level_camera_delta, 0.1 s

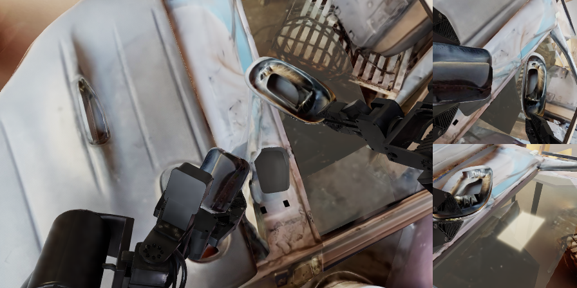R 218 685 321, -46 73 50, 56 68 -47, 7. L 1 657 170, 35 68 64, 89 -3 -45, 80. Camera 889, 0 94 35, 100 0 0

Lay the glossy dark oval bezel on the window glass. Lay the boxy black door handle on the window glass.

R522508527501508499493 L534502506502512499459
